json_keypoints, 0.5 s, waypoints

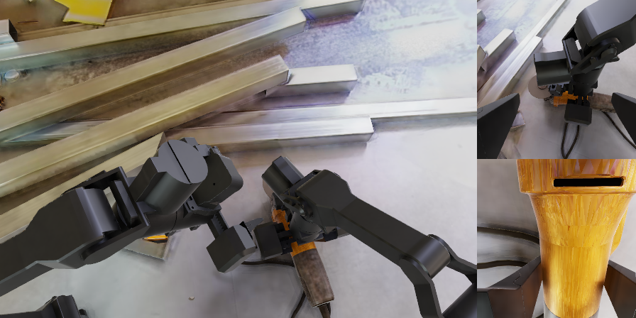R 213 -109 39, -3 -2 -100, 38 -93 0, 47. L 203 16 292, 43 -65 -63, -83 -56 1, 86. Camera -12 10 865, 43 2 -90, 10 -99 2
{"right": {"points": [217.0, -106.6, 159.1, 200.2, -77.9, 39.0, 225.4, -139.9, 39.3]}, "left": {"points": [151.0, 94.1, 366.7, 159.1, -13.6, 292.2, 246.8, 46.0, 291.2]}}

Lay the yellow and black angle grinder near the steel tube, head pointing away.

{"right": {"points": [217.0, -106.2, 157.1, 209.1, -97.3, 37.1, 218.0, -119.2, 37.3]}, "left": {"points": [151.0, 94.2, 366.6, 159.1, -13.5, 292.2, 246.9, 45.9, 291.2]}}
